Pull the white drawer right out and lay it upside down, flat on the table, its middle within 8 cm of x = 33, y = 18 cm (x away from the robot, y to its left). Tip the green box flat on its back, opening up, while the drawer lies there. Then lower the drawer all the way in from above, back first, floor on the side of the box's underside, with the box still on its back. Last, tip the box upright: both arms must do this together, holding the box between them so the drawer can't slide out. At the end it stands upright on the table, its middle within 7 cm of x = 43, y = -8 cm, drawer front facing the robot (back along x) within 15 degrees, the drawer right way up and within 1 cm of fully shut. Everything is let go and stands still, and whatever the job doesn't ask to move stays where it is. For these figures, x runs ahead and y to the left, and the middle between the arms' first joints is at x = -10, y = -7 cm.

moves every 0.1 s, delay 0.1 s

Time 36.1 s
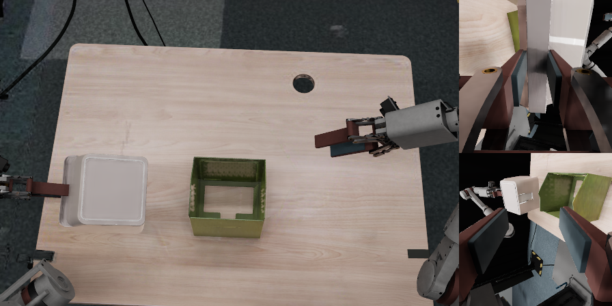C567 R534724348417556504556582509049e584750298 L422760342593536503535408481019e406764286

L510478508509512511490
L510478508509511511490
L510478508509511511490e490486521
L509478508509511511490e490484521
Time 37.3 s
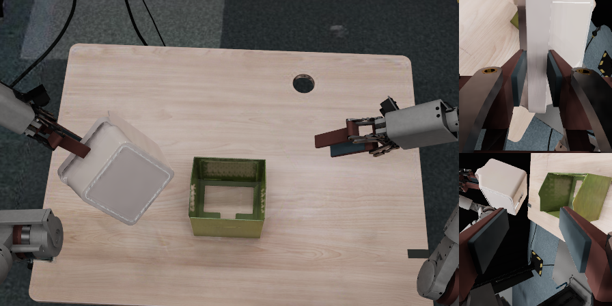C567 R534724348417556504556582509049e584750298 L435732351560579487546452425019e401739315

L509478509509512511490
L509478508509512511490
L509477508509511512490
L509477508509511512490e495469517
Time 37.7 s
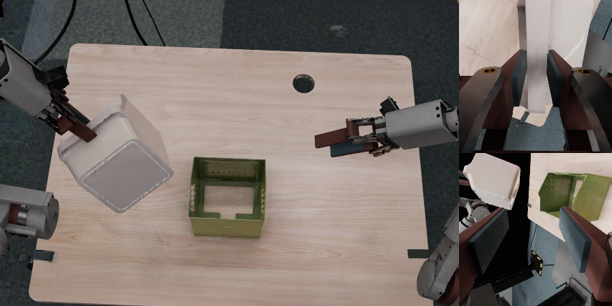C567 R534724348417556504556582509049e584750298 L439723355544589490538471412019e401727324

L509477509509511511490e495468516
L504488505505506506490
L501497501
hold
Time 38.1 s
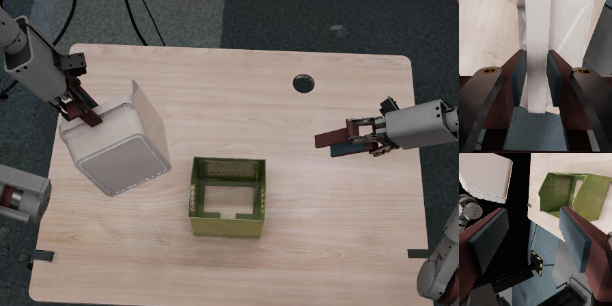C567 R534724348417556504556582509049e584750298 L442716357532595495529485406019e401717329

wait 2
L507500500500501502490e504498501
L525500499501504504490e514493503
L547501497503508507490e526489505
L565503494506511510490e537483505
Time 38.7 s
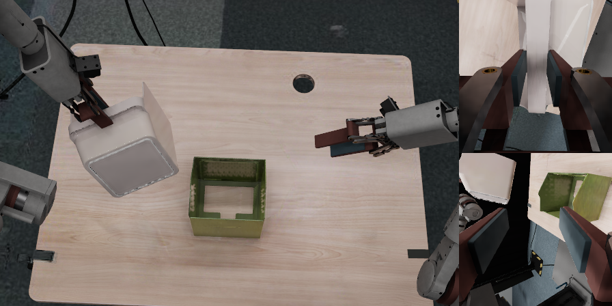C567 R534724348417556504556582509049e584750298 L449716357528596495526487404019e405715329

L573505489508514513490e543480504
L575505484510515514490e546477502
L571506482512514513490e546477499
L561506483512512512490e541480496
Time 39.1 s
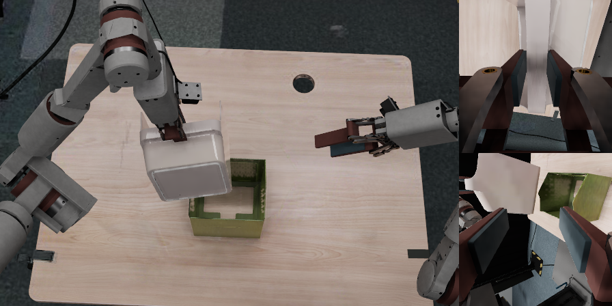C567 R534724348417556504556582509049e584750298 L480718351510599505508504400019e422707330

L545505485510509509490e532483496
L526503490507506505490e518490497
L510501496503503502490e508496499
L502500500
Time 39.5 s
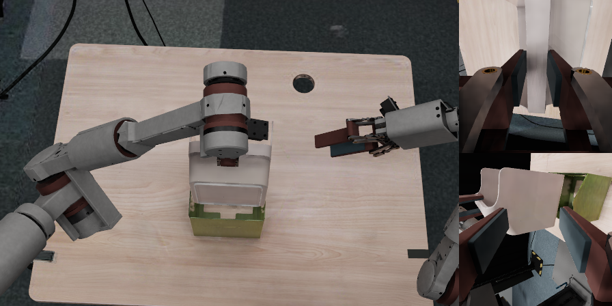C567 R534724348417556504556582509049e584750298 L496720345502598517495517402019e434701328

hold
hold
hold
L499506501e498505500
L497517502499499499490e492513499
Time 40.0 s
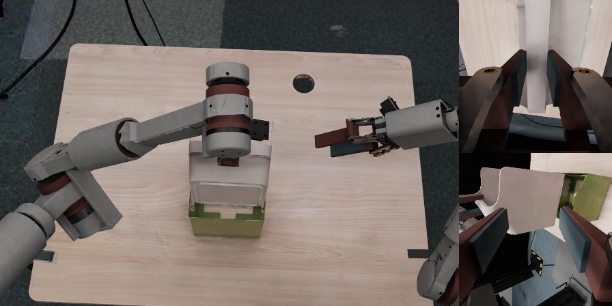C567 R534724348417556504556582509049e584750298 L496720345501598518495518402019e433702328

L496520502e491514499
L497511501e495507500
L499502500
hold
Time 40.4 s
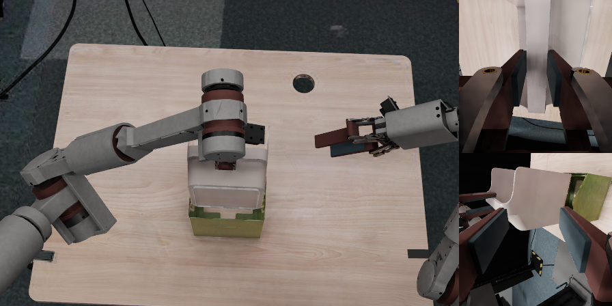C567 R534724348417556504556582509049e584750298 L495726346502599516496516401019e431706328

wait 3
L500502501499501500490
L500504501498501500490
L500508501
L500511500
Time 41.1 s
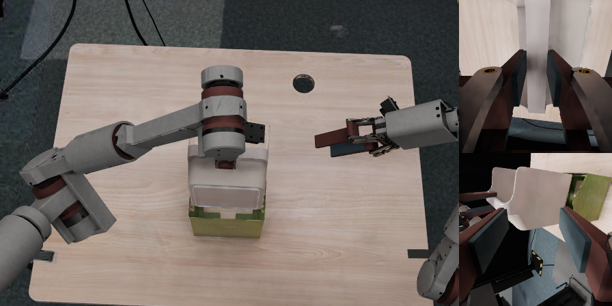C567 R534724348417556504556582509049e584750298 L495727346502599515495515401019e431706328

L499512500e492503501
L500512500e492503502
L499512500
L499512500
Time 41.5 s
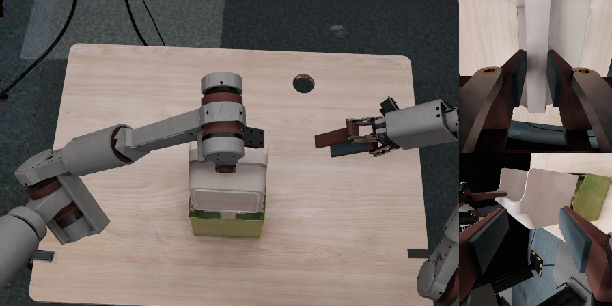C567 R534724348417556504556582509049e584750298 L495732346502599515495515401019e428708328

L499512500
L500511500
L500513500
L500514500
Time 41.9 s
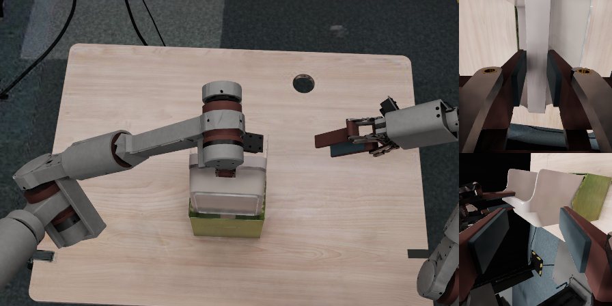C567 R534724348417556504556582509049e584750298 L495737346502599515495515401019e427711328

L500514500
L500509500
L499509500
L500513499
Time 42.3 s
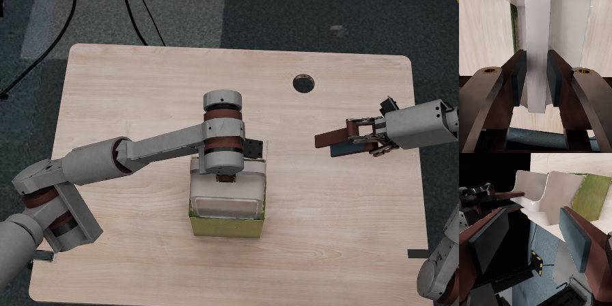C567 R534724348417556504556582509049e584750298 L495742346502599515495515401019e425714327

L500514499
L500514500
L499510500
L499510500
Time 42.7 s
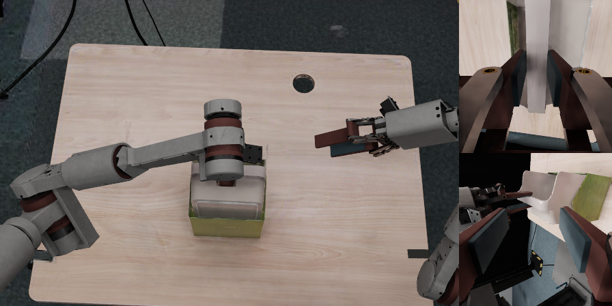C567 R534724348417556504556582509049e584750298 L495747346502599515495515401019e424717326

L500513500
L500514500
L499514500e501513494
L499510500e503512494
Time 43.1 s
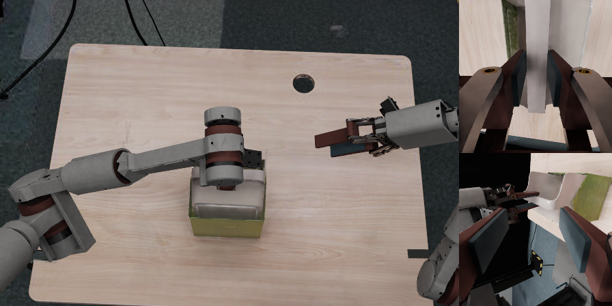C567 R534724348417556504556582509049e584750298 L495752347502599515495515401019e422720325

L500511499
L500512499
L500514500
L500515500
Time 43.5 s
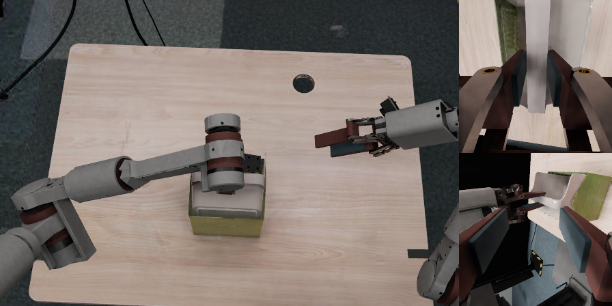C567 R534724348417556504556582509049e584750298 L495757346502599515495515401019e422725323

L499510500e503511493
L499509500e505513492
L501513498
L500509499
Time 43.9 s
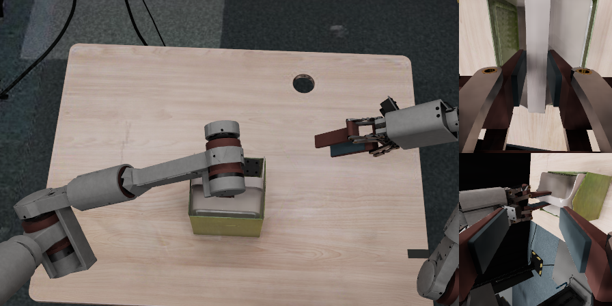C567 R534724348417556504556582509049e584750298 L495762347502599515495515401019e422729321

L499508500
L500511500
L500507499500500501520e504508494
L500502500500500501520e505506495
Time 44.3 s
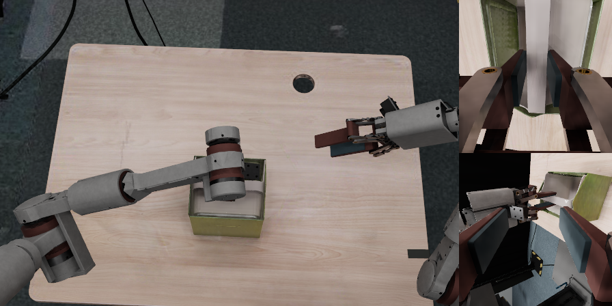C567 R534724348417556504556582509049e584750298 L495766347502599515495515401020e421731320

L501501499500500500517
hold
hold
hold
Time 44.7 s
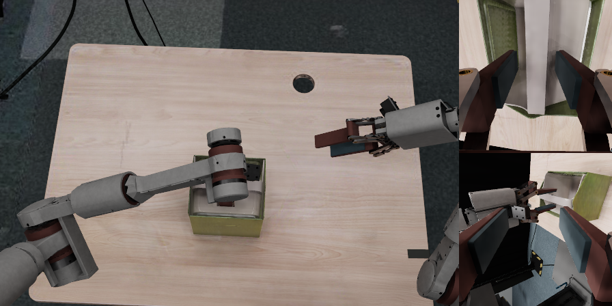C567 R534724348417556504556582509049e584750298 L495766347501599515495515401037e422732319

hold
L497478500500500498513
L495456500500500497513
L485458502500500490509
L474468502500500483500
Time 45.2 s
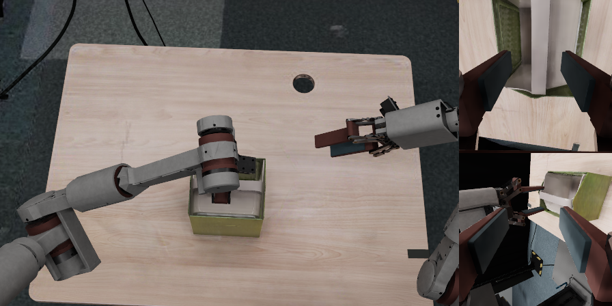C567 R534724348417556504556582509049e584750298 L493755346506599515495515401049e421730320

L468473500500500482500
L468473501500500482500
L468473501500499482500e457513493
L467473501500499482500e459513491
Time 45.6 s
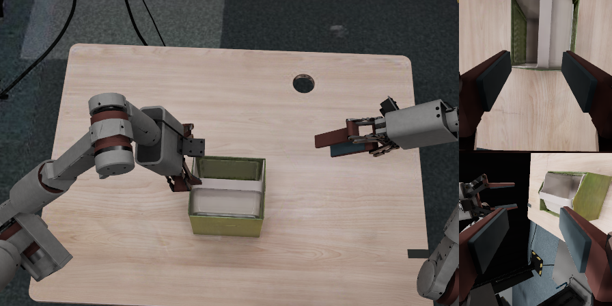C567 R534724348417556504556582509049e584750298 L480742347532594513499514401049e407736319

L479485502501499490500
L495497501
hold
hold
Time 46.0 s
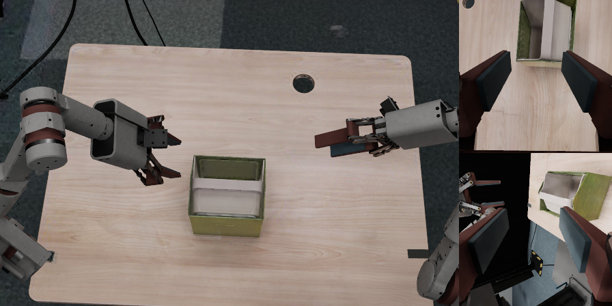C567 R534724348417556504556582509049e584750298 L474737348543589513502514401049e397739317

hold
R499501500500499500500e501500500
R497504500502497500500e502501499
R494507500504494501500e504504496
R490511499505491503500e506506495
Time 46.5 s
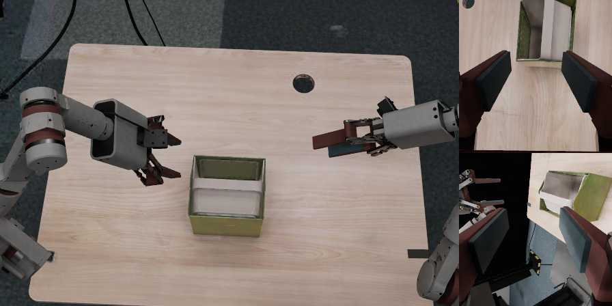C567 R532725348417556502556582513049e584750298 L474737348543589513502514401049e397739317

R488516499506489504500e507507493
R487520499507487504500e509508492
R486522498507487505500e511509491
R485525498507487507500e512510488
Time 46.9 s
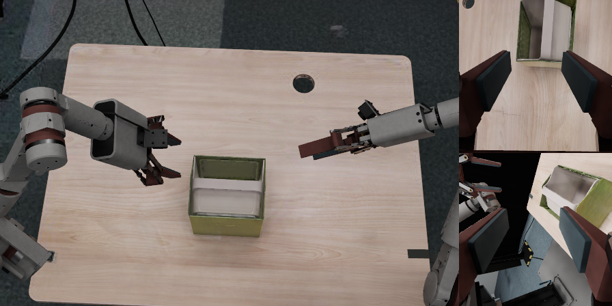C567 R527731348414551493546583532049e587753294 L474737347543589513502514401049e397739317

R485529498508487509500e512511487
R486532498508488509500e513511486
R488535498507490509500e514510486
R489537499507492510500e514511485
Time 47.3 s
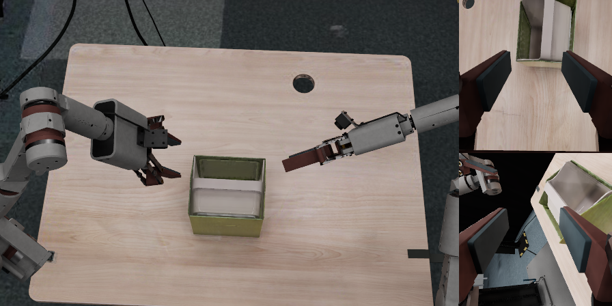C567 R520743347410541483527582551049e592758289 L474737347543589513502514401049e397739317

R491538499507494510500e514510484
R494540500506496509500e514509485
R497541500506497509500e514508485
R499541500505499508500e513508485
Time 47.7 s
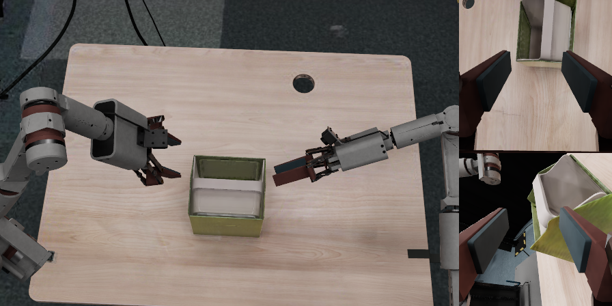C567 R516759348407529479510577563049e597762282 L474737347543589513502514401049e397739317

R500540501504501506500e512507486
R502537501504502504500e510506487
R504533500504502504500e509505489
R504528500503502503500e508504491
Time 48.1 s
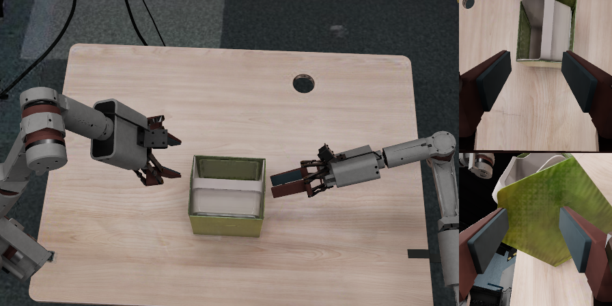C567 R516775349404522483504572569049e602765277 L474737347543589513502514401049e397739317

R504521500502502501500e505503494
R503512500e503501496
R501505500e502500499
hold
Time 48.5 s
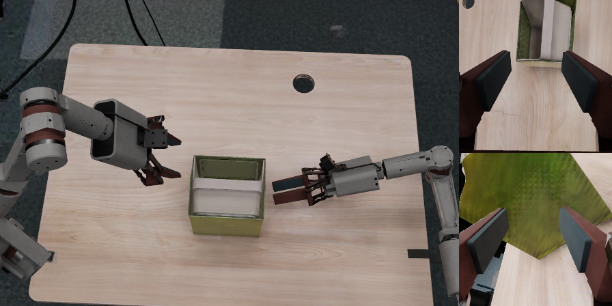C567 R517782348403521485504570571049e604766274 L474737347543589513502514401049e397739317

hold
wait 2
L500503501498500500500e501501499
L501512504493500497500e502507494
L502523507486499493500e502516487
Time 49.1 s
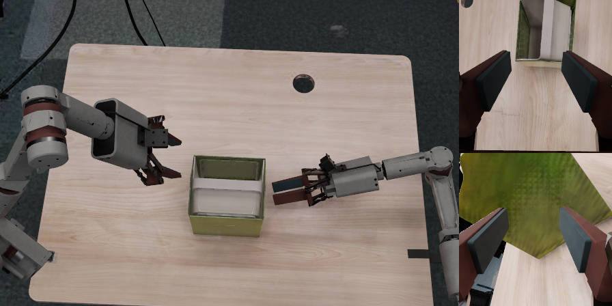C567 R517783348403521485504571571049e604766274 L474738348544589511502512401049e398740316

L502534507480498490500e504522481
L502542507476498486500e505526476
L501546505473496481500e506529471
L500548503471494478500e507530467
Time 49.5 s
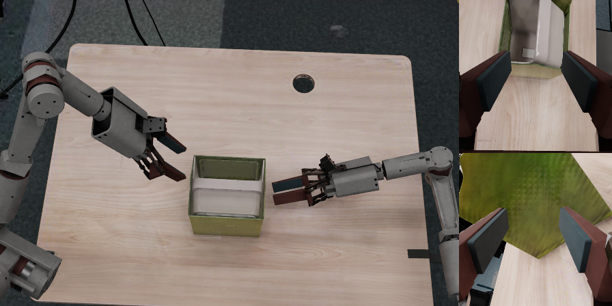C567 R517783348403521485504571571049e604766274 L475753351559580485503480402049e399749308

L499549500472492476500e508528465
L498545500475489474500e507526465
L497543498478488476500e507523466
L495535498482488480500e507517472
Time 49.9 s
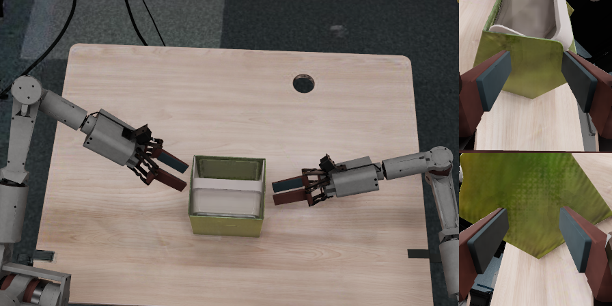C567 R517783348403521485504571571049e604766274 L475773351584543469499442418049e401760294

L495526498487490485500e505512478
L497516498492494491500e503507487
L499507499497498496500e501502496
L500501500
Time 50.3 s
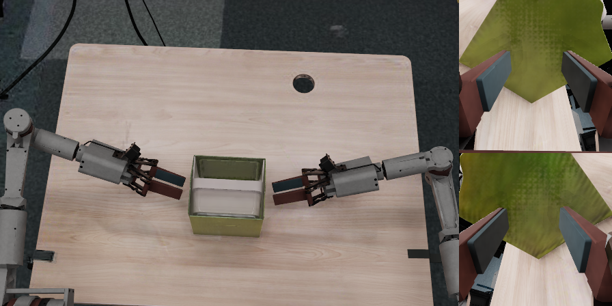C567 R517783348403521485504571571049e604766274 L473782350594521474496429429049e403766285

hold
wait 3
R496498500 L505500501
R491496501 L511501501
R489498501 L512500500
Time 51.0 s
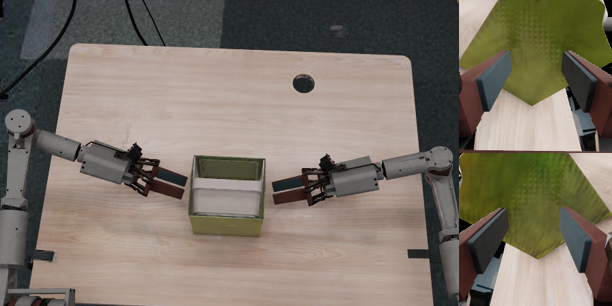C567 R517783349403521486505571570049e604766274 L475782351594520474496429429049e403766285

R488500500 L511500499
R492500499 L507501499e497501499
R497500499 L503500500e494501499
hold
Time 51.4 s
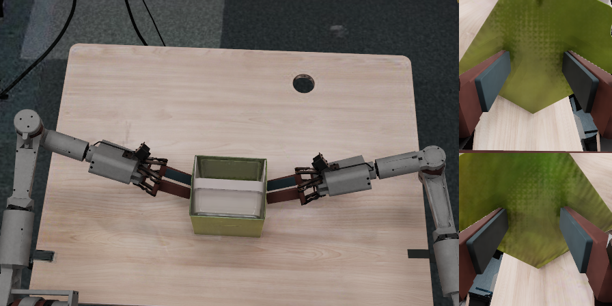C567 R514783349403521486505571571050e602766274 L478782351594521474496430429051e404766285

hold
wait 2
R499489502507500500500 L501490502507500500500
R499479505515500500500 L502480504514500500500
R499483505517500500500 L502483505516500500500
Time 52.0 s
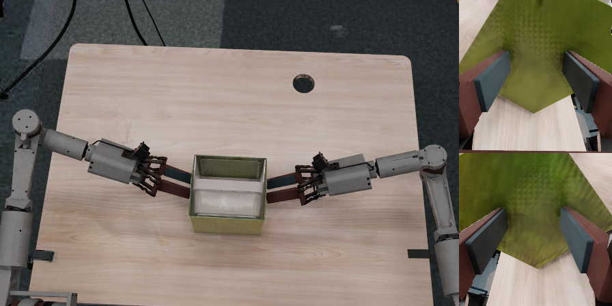C567 R514780350403523487505565576050e603766274 L478780351594523476496435424051e404766284

R499489505517500500500 L502489505517500500500
R500492505516500500500 L502492504516499500500e491504493
R500493504516500500500 L502493504516499500500e489504493
R499494504516499500500 L501495504516500500500
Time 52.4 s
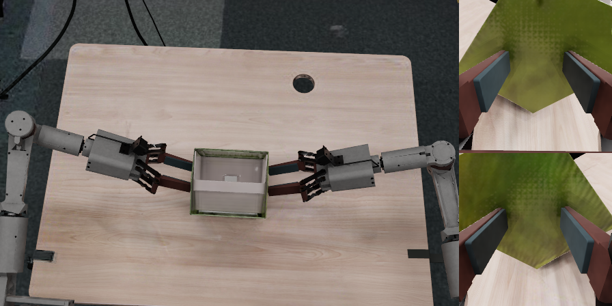C567 R514775352404527494506542591050e605766273 L479775354595527483496458409051e402767282

R499495504516499500500 L501495504516500500500
R499496505516500500500 L501496504516500500500
R500497504516500500500 L502497504516500500500
R500498504516500500500 L502499504516500499500
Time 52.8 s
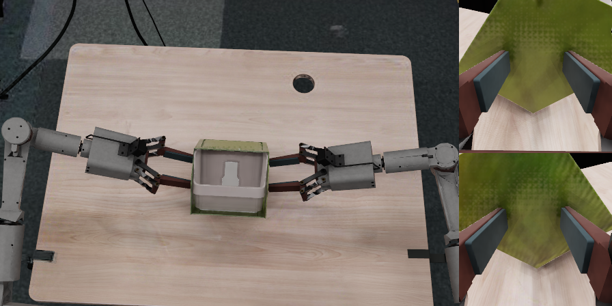C567 R514773355404529500505517598050e606767270 L479773356595530490495483402051e401769279

R499500504516500500500 L502500504516500499500
R499501504516500500500 L502501503515500500500e493505490
R499501504516500500500 L502501503516500500500e492505490
R499502503515500500500 L501503503516500500500
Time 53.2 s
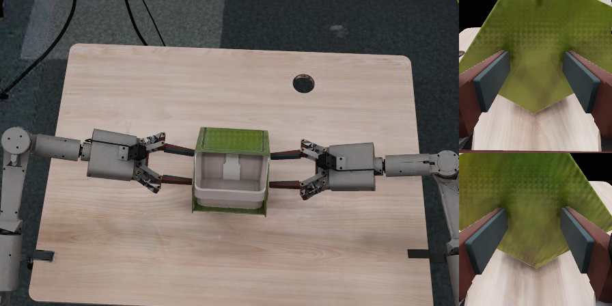C567 R515774357405529508506490599050e607768267 L479773358595530498495509401051e400771276

R499503503515500500500 L502504504516500499500
R499505504516499500500 L502505504516500499500
R500506504516500500500 L502506503516499500500
R499506504516500500500 L502507503515499500500
